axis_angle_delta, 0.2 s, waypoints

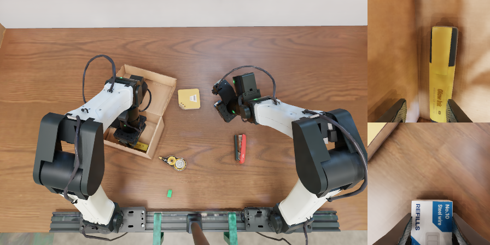R 389 -105 14, 38 34 -86, 64 -76 -1, 30. L 245 208 50, -33 11 -94, 89 -30 -34, 35. Camera 65 33 785, 32 0 -95, 0 -100 0

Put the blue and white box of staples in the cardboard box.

right position: -0.7 0.9 4.6; rotation: -0.92 -0.31 -0.25 1.4; gripper: 0.0
left position: 1.3 -0.5 7.6; rotation: -0.01 -0.82 -0.58 9.0; gripper: 3.5
